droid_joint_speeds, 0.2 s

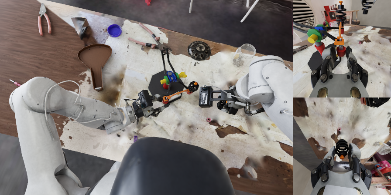R joints 67 -57 -50 -95 28 -55 72, 410 -217 225, 3 3 -100, 100 8 3, 40. L joints 156 61 -119 -117 -10 20 58, 410 -3 116, 56 -83 0, -83 -56 -4, 28. Camera 159 27 868, 31 7 -95, 22 -98 0

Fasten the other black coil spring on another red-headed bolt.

[0.00, 0.00, 0.00, 0.00, 0.00, 0.00, 0.00, 1.00, -0.14, 0.00, 0.07, -0.01, 0.03, -0.08, -0.10, 1.00]
